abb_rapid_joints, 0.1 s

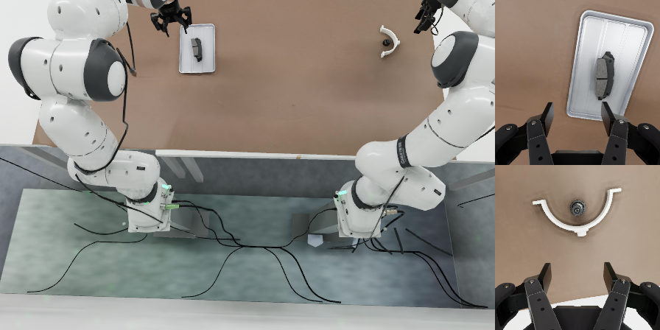R joints -35 23 19 -94 -9 117 -89, 633 -613 129, 0 0 -100, 98 -22 0, 65. L joints -8 6 -6 -115 0 123 -25, 566 306 129, 0 -1 -100, 23 -97 1, 64. Camera -230 24 1069, 29 0 -96, 3 -100 1
T_ROB_R: MoveAbsJ [-35.4,23.4,19.3,-94.1,-8.7,116.8,-89.4], vmax, fine, tool0;
T_ROB_R: g_MoveTo 64.8;
T_ROB_L: MoveAbsJ [-7.7,6.4,-6.3,-115.3,0.5,122.5,-24.5], vmax, fine, tool0;
T_ROB_L: g_MoveTo 64.4;

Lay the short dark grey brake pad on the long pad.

T_ROB_R: g_MoveTo 65.5;
T_ROB_L: MoveAbsJ [-7.7,6.2,-6.2,-115.7,0.6,122.5,-24.7], vmax, fine, tool0;
T_ROB_L: g_MoveTo 64.7;
